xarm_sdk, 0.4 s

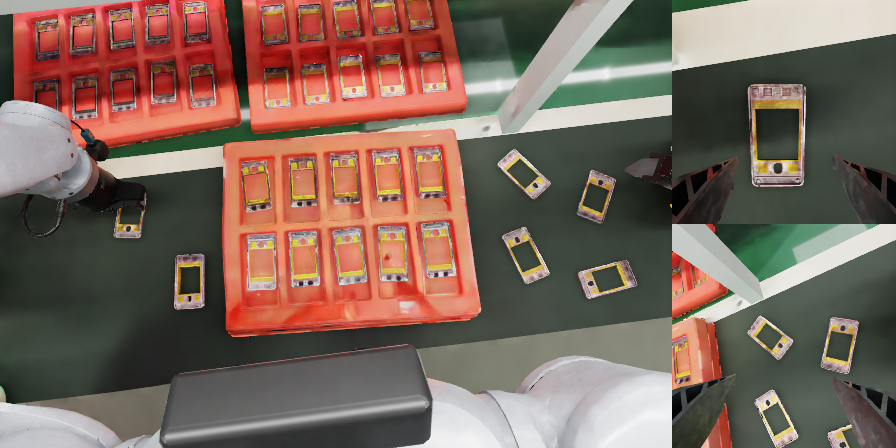R 264 -486 215, 44 15 -89, -30 -90 -30, 67. L 367 323 49, 0 0 -100, -15 -99 0, 65. Camera 88 -18 831, 26 -3 -97, -12 -99 0
right.set_servo_cartesian([264.2, -485.9, 215.0, -161.3, -20.4, -25.4])
right.set_gripper_position(690)
left.set_servo_cartesian([366.8, 322.9, 49.1, 179.9, -0.1, -8.7])
left.set_gripper_position(672)

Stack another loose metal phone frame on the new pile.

right.set_servo_cartesian([269.9, -509.5, 182.1, -167.1, -10.7, -34.5])
right.set_gripper_position(676)
left.set_servo_cartesian([372.8, 328.1, 44.8, 180.0, 0.2, -8.8])
left.set_gripper_position(679)
